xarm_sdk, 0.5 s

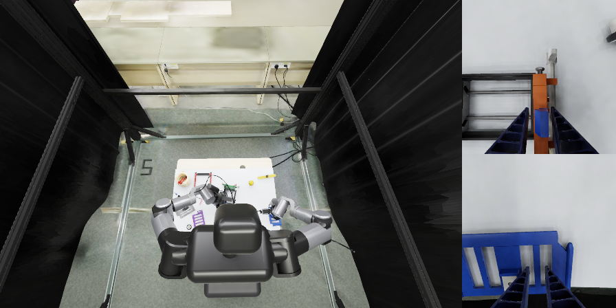R 217 -337 12, 0 0 -100, 100 8 0, 20. L 271 15 64, -9 -49 -87, -98 19 0, 27. Camera 40 -1 1440, 42 -1 -91, -2 -100 1
right.set_servo_cartesian([216.6, -337.3, 12.2, -180.0, -0.1, 94.6])
right.set_gripper_position(161)
left.set_servo_cartesian([271.5, 14.6, 64.5, -179.7, -29.9, -101.2])
left.set_gripper_position(224)

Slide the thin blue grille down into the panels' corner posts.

right.set_servo_cartesian([217.2, -335.9, 12.2, -180.0, 0.0, 94.7])
right.set_gripper_position(0)
left.set_gripper_position(226)
